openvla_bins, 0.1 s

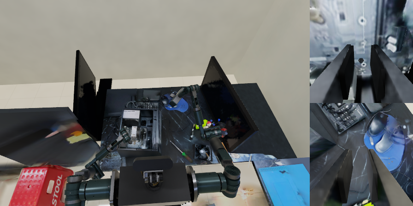R 152 -14 1380, -24 26 94, 60 -71 35, 16. L -240 354 1392, -5 56 83, -7 83 -56, 18. Camera 1393, 0 -56 -83

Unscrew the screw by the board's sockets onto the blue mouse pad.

128 128 128 128 128 128 45 129 128 128 128 128 128 55
